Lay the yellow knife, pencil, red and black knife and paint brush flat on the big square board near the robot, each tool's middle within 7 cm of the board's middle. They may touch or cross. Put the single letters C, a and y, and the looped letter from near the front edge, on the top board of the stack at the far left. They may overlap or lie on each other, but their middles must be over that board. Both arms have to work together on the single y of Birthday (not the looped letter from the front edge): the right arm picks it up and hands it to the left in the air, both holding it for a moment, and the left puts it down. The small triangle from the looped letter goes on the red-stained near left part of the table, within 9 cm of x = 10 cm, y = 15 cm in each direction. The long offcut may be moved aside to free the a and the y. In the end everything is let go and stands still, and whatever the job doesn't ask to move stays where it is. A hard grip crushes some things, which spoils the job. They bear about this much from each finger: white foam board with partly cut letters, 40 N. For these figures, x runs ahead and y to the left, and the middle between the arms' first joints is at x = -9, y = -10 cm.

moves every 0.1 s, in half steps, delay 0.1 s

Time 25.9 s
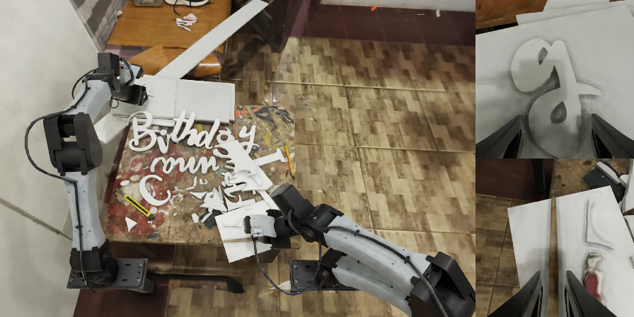C561 R514709302439579498492496600022 L409708429515582556596500474060

R534470591489558488500 L516338423525486501500
R543488596484566483500 L522404383517476499500
R550500600481572480500 L525474357505468497494
R554502601479576479500 L531510353499466498494
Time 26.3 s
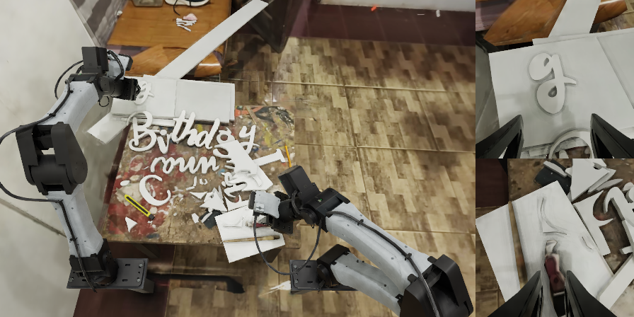C561 R519704314445583508517502598022 L411688416512575565598502480059

R554498601481576478500 L526512353501464498492
R556500602480576477500 L521502356504460499495
R558502602480578475500 L516494361507460498494
R560502601482580476500 L515496363509458498500
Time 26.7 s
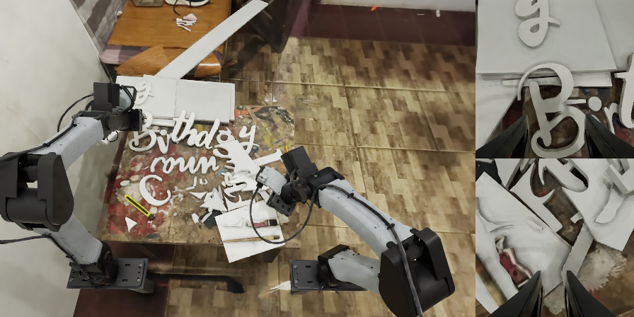C561 R526706328459590513551510585022 L417695389504577563600499495049

R563502600482580476500 L513502362509458498494
R565502600482580476500 L513506362509456498500
R564502602483580474500 L508508365509454498495
R565502600483580474500 L506510364509454498500
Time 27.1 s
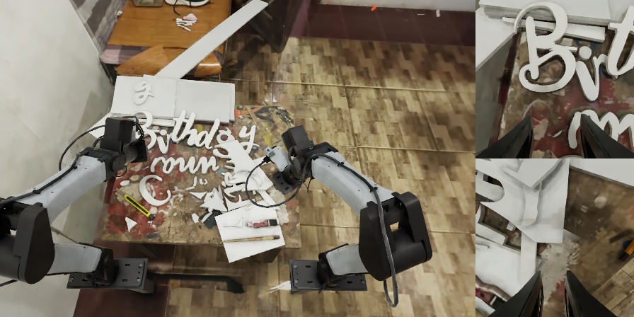C561 R534708342476596513579512560022 L423699364495578563599498511041

R567506599483580472500 L500522385509456498500
R567510599483580472500 L495532409513460498500
R559522584492562479500 L487544446513468500500
R551532569498542485500 L484548468510476501500
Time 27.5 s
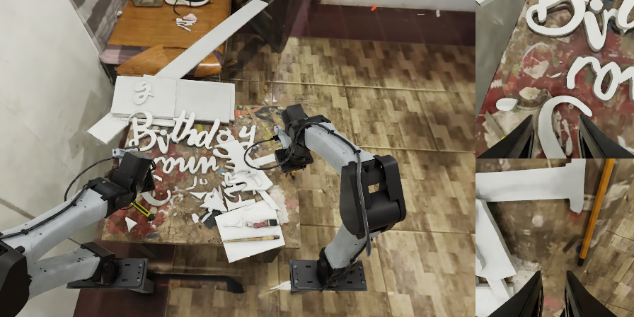C561 R542710358493600505597506523022 L427708342486578561596496526039

R538530540501524488500 L486532492510484503500
R527524529505514491500 L488526497505490504500
R521510521506510493500 L490510499505494506500
R519506514502510494500 L492500500505496506500
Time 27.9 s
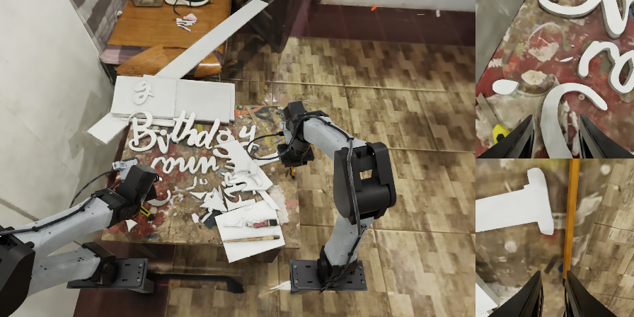C561 R545714361495600505599504517022 L426713341484577562595494532039

R520508510500510494500 L493494502505496506500
R520506510502508494500 L495494503505498506500
R520506510502508494500 L495494503505498506500
R520506510502508494500 L495492503505498506500
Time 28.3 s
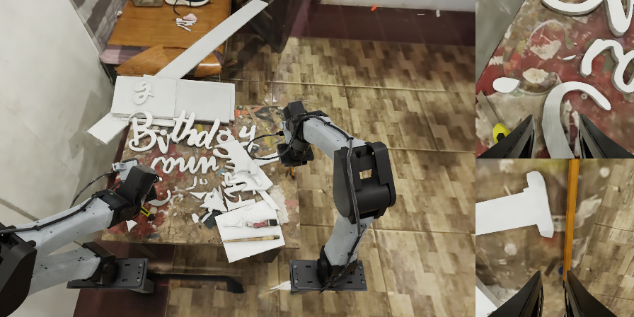C561 R545715362496600505599503515022 L426713341483577562594494533039

R516504509502506494500 L496494501505498506500
R511504505501504496500 L496496501
R505500506
R503498503
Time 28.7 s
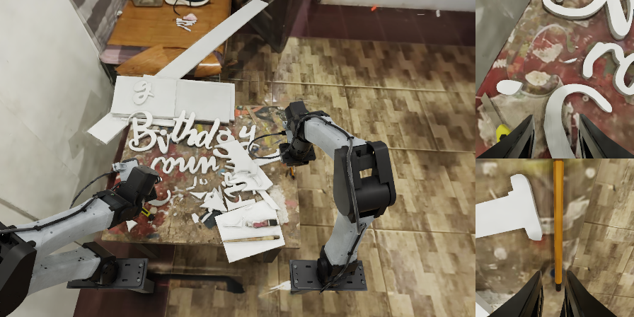C561 R547715362498600506599501513022 L425713341481575563594496533039

R499500502
hold
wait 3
R501512502497500497500 L502514501496498499500
R504528501495500496500 L500528500492494500500
